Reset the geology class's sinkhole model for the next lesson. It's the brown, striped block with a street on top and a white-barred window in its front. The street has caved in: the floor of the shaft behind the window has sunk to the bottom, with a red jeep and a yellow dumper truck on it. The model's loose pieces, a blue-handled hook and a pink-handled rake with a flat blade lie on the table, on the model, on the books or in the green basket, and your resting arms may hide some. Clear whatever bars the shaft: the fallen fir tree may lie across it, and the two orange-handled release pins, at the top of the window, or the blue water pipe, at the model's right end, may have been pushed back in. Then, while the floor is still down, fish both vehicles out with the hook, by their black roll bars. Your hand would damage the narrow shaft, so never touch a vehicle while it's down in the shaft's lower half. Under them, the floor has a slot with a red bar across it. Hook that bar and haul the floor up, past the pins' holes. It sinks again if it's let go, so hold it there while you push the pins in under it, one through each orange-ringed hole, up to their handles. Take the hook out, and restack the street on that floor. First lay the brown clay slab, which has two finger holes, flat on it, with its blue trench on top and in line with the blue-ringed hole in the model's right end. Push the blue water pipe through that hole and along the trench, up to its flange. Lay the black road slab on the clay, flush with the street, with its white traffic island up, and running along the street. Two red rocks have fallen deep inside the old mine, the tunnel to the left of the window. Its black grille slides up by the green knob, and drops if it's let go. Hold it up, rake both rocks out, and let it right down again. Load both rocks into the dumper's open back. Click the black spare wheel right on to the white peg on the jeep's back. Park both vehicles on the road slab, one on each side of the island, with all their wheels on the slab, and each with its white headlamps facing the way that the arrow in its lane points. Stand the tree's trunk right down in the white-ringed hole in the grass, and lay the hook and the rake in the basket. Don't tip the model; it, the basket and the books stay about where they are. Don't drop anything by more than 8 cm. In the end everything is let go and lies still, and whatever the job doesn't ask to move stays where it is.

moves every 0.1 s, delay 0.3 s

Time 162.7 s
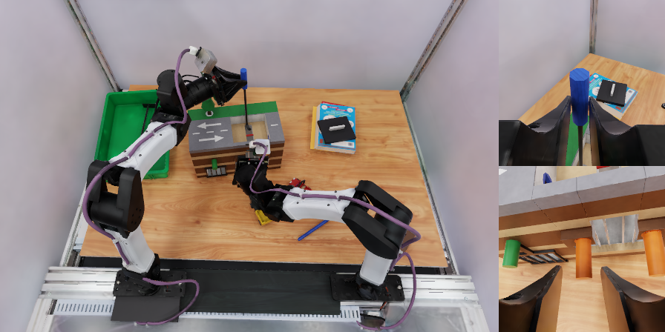C560 R492706374474535590595527517040 L495651412587485547548501412015

R512500495501503498500 L485461488495494508490
R510497496501503499500 L471466482493489514490
R509496496501503499500 L454478476491482522490
R508494497502503500500 L442484473491477527490
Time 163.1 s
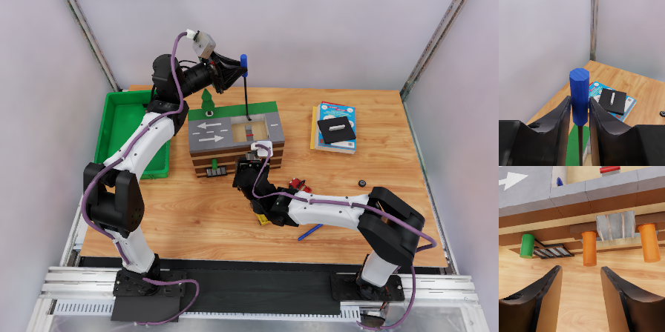C560 R493704372475535590595527516040 L495638413587485547548501412015

R507494497 L433500473488473532490
R504495498 L427518474485470535490
R502496500 L422538476481467537490
R500498501 L418551476479466537490
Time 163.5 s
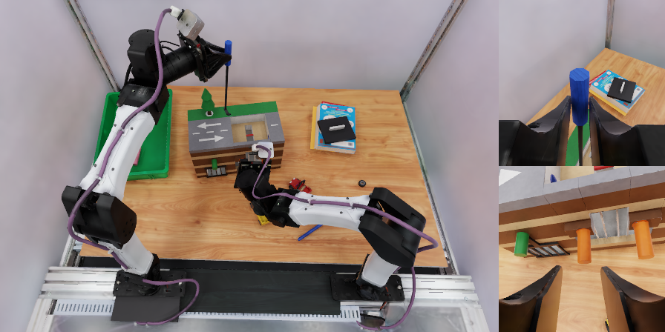C560 R495704371477535591596526514040 L481624407579501561561509421016

L417556474479466537490
L416553473481466536490
L416548472483467535490
L416544473485467534490
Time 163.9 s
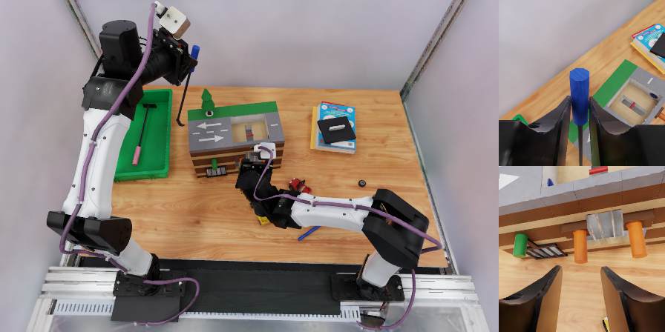C560 R495703371478534592596526514040 L460632402552532579578520441015

L417549478485467533490
L419555484484468532490
L423558495485469531490
L426557503486470530490
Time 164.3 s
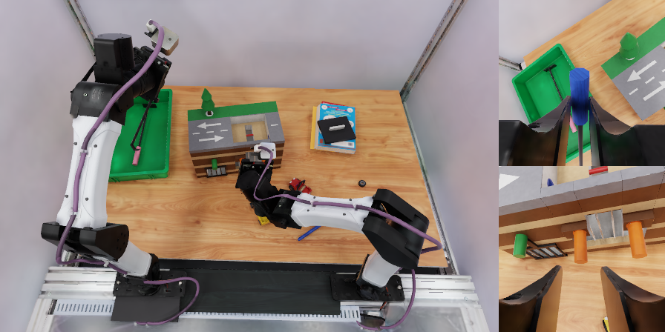C560 R495703371478534592596526514040 L437643396514553584585537463015

L434553516489472528490
L440552527491474527490
L447553537492477524490
L452553540493479523490
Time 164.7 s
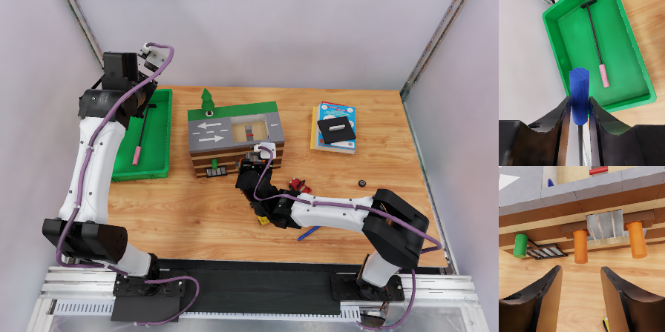C560 R495703371478533592596526514040 L417660396477564574582554479015

L459548543495482521490
L464545545496483519490
L468540547497484518490
L469533550499485517490
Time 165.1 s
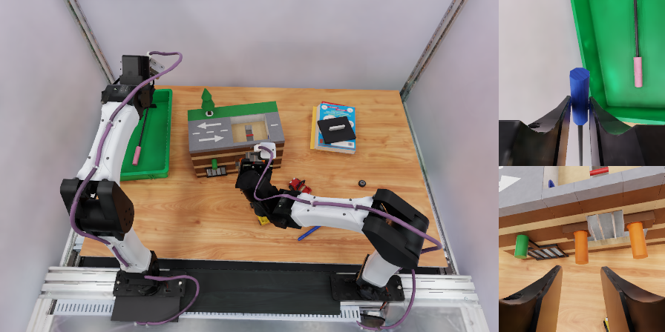C560 R495702371478533592596526514040 L404679410452563561573567489015

L469529549499485517490
L470529546498485517490
L473531538497486516490
L476534529495487514490
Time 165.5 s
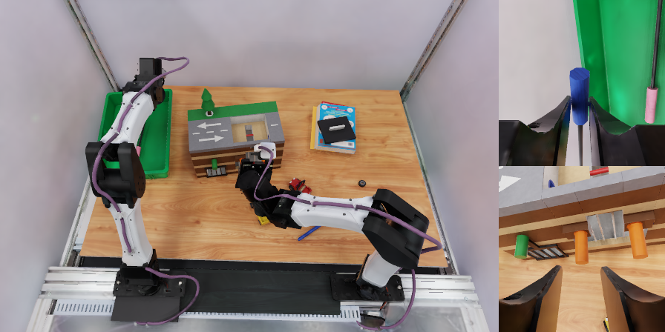C560 R495702371478533592596526514040 L397696427437559551566575494015

L483540511492490511490
L487542500491493509490
L492545490490495506490
L494545490492496505490
